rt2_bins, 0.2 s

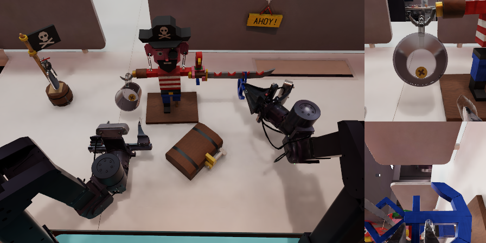R 451 -196 143, 80 60 -1, 0 -2 -100, 16. L 342 166 104, 100 4 -7, 4 -100 0, 86. Camera -21 -14 690, 54 2 -84, 2 -100 -1

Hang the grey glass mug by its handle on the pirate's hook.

0 126 125 128 128 128 129 192 128 128 128 128 128 128 6
